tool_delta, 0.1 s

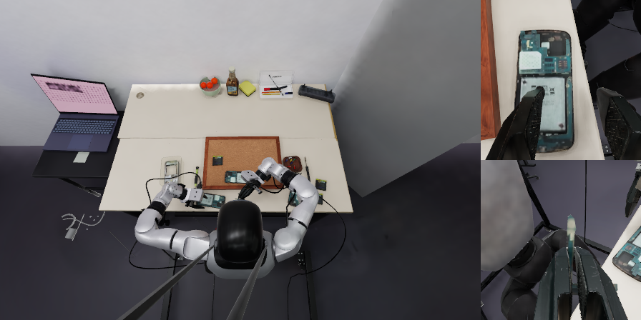R -4 846 242, -67 33 -66, -60 28 75, 5. L -172 951 248, 67 73 -12, -17 -1 -99, 42. Camera 1002, -1 90 44, 100 1 0

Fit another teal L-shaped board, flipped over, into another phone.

R523500504497521512496 L522499485507515506502
